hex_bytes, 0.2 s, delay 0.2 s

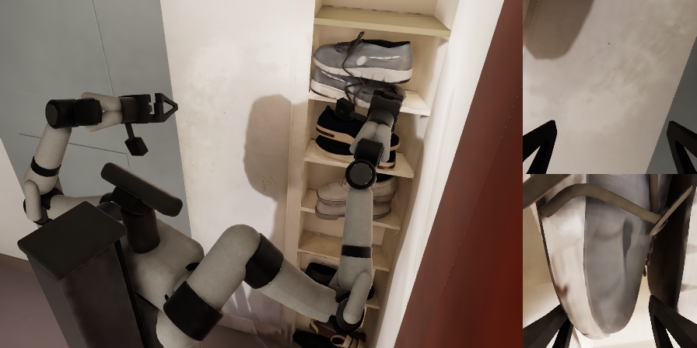R 312 509 978, 39 -8 92, 4 -99 -10, 60. L -251 537 989, 56 36 75, -83 31 47, 89. Base. Camera 736, 0 60 80, 100 0 0

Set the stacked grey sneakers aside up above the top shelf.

8447B084781F81C80E5B0800800800800800800024800800800
